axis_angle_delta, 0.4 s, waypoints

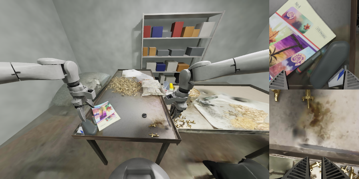R 434 -260 73, 1 1 -100, 99 11 1, 23. L 434 366 121, 0 0 -100, -100 6 0, 110. Base. Camera 49 25 573, 84 0 -54, 0 -100 -1

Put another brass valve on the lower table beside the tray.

right position: -3.0 14.4 -0.5; rotation: -0.05 0.04 1.00 7.2; gripper: 2.4
left position: 0.0 0.0 0.0; rotation: -0.15 0.52 0.84 0.1; gripper: 11.0
base: 0.0 0.0 0.0
